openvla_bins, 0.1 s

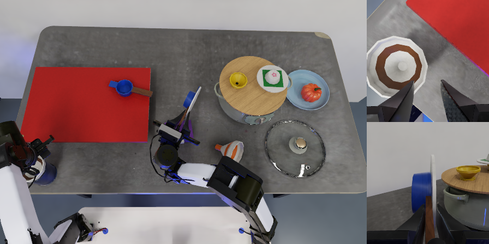R 9 -28 889, 43 -82 37, 90 44 -6, 11. L -457 109 816, -26 12 96, 73 -62 28, 29. Camera 993, 3 -38 -92

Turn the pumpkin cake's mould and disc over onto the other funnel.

133 125 129 135 117 136 0 128 128 128 128 128 128 82
